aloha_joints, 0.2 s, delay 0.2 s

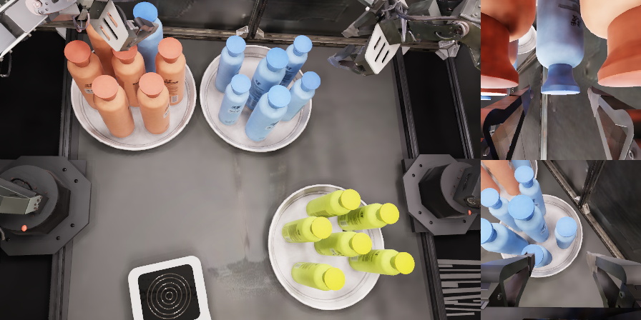R joints -35 -7 9 0 55 -1, 255 -122 259, 31 46 -83, 83 -56 0, 65. L joints 66 -22 39 -48 29 65, 329 249 223, 46 -68 -57, 83 55 1, 65. Camera -109 192 846, 23 -18 -96, -5 -98 17
[1.145, -0.385, 0.686, -0.837, 0.504, 1.135, 0.98, -0.608, -0.130, 0.161, -0.006, 0.956, -0.009, 0.99]

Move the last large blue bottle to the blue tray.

[1.123, -0.344, 0.693, -0.879, 0.449, 1.172, 0.16, -0.608, -0.130, 0.161, -0.006, 0.956, -0.009, 1.00]
